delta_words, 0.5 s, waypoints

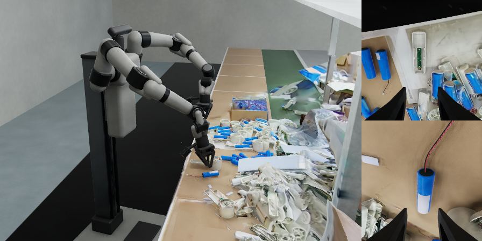R 123 763 1523, 26 96 -12, -33 20 92, 35. L 127 682 1911, 0 100 0, 34 0 94, 36. Camera 823, 0 34 94, 100 0 0

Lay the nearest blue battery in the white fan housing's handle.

R right 8 down 42 near 1 cw 2 open 4 L right 0 open 1
